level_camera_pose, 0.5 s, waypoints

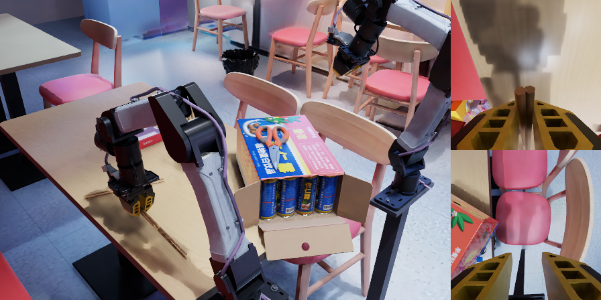R 346 466 1231, -28 90 33, 75 -1 66, 30. L -206 667 837, 7 100 -5, 75 -2 66, 11. Camera 729, 0 51 86, 100 0 0
R587617558472590533575499566030 L448667459507600495575498566011

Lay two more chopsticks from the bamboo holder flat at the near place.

L450676458510599490574499567000
